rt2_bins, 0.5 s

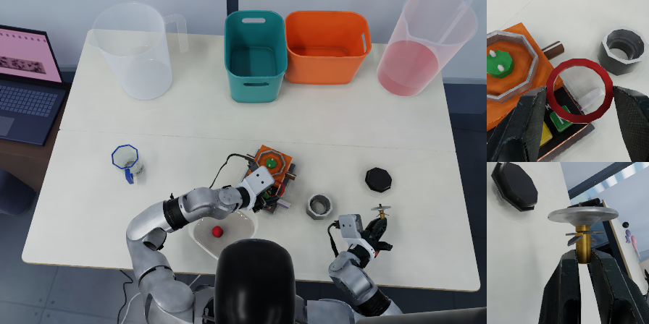R 237 -314 113, 77 -61 -19, -20 -50 84, 10. L 300 -47 125, 43 -69 -58, -84 -54 3, 46. Camera -16 21 990, 41 1 -91, 5 -100 1

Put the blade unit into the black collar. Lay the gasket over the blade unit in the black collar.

0 132 131 135 86 153 156 255 108 109 119 145 133 107 160
